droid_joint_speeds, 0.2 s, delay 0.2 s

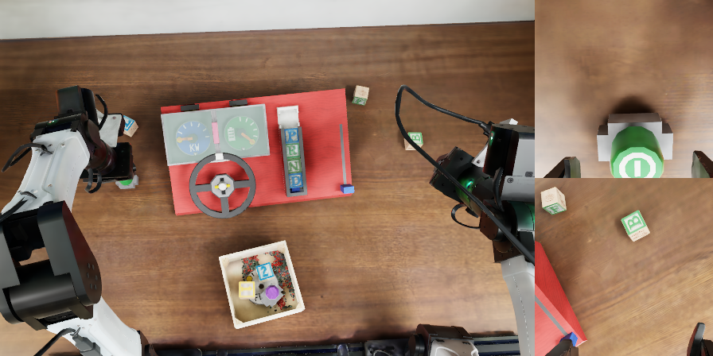R joints -7 62 62 -53 0 28, 288 -285 231, 60 -7 -80, -44 -87 -25, 50. L joints 11 109 76 -47 2 11, 381 316 56, 16 0 -99, 3 -100 1, 51. Camera 34 36 895, 36 -2 -93, -4 -100 1

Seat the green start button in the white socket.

[0.00, 0.00, 0.00, 0.00, 0.00, 0.00, 0.50, 0.00, 0.06, -0.02, 0.09, 0.00, 0.00, 0.47]
